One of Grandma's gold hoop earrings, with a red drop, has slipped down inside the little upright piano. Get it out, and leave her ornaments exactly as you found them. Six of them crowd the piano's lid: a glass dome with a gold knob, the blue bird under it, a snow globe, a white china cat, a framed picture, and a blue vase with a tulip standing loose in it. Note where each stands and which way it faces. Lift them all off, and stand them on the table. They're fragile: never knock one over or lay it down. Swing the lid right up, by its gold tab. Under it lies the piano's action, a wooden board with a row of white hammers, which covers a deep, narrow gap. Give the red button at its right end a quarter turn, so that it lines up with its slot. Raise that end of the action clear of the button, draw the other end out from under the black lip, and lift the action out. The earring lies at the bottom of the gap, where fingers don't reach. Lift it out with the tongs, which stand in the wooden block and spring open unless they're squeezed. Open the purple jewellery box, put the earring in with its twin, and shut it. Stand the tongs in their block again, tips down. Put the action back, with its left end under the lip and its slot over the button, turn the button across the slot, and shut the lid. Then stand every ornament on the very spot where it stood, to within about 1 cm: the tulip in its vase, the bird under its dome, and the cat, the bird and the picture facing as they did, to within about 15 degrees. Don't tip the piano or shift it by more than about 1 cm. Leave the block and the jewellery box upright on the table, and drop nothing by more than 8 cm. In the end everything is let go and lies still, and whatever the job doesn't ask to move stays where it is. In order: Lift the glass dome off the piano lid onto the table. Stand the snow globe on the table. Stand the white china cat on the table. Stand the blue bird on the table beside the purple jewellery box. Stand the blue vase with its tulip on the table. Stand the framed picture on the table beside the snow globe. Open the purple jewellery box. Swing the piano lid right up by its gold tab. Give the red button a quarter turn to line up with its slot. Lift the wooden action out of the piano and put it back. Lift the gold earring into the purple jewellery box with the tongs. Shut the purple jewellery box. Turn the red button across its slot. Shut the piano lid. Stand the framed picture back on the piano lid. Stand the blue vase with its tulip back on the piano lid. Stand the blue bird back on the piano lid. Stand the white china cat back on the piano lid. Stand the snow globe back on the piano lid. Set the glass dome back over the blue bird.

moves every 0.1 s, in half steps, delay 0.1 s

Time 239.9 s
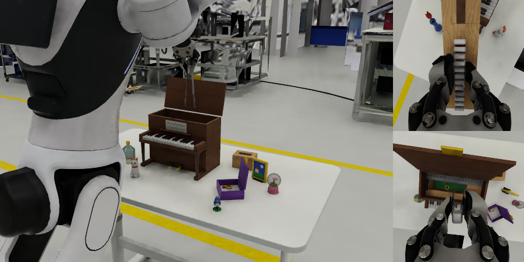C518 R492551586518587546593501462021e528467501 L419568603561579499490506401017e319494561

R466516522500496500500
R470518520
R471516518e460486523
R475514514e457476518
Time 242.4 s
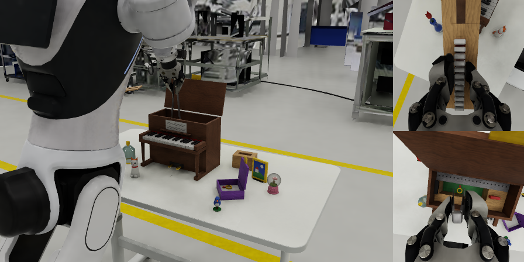C518 R480571593516588545594501465021e507466516 L419568603561579499490506401017e319494561

R497538492
R497530492
R498528497
R497528492
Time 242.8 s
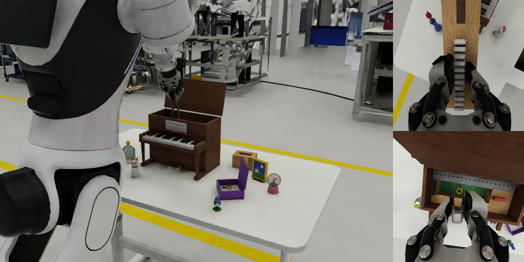C518 R480578592516588545594501465021e507470518 L419568603561579499490506401017e319494561

R498524494
R500520496
R498518497e490506507
R499518498
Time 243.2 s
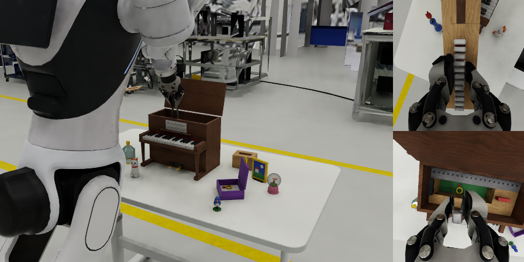C518 R480582592516588545593501465021e506473520 L419568603561579499490506401017e319494561

R502514499
R502512499
R500510500
R499508498
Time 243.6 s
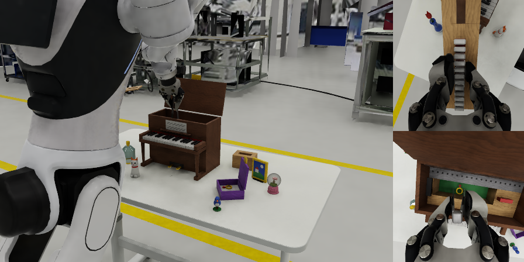C518 R480585592516588545593501464021e505474520 L419568603561579499490506401017e319494561

R501504497
hold
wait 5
R500502500498500501490
hold
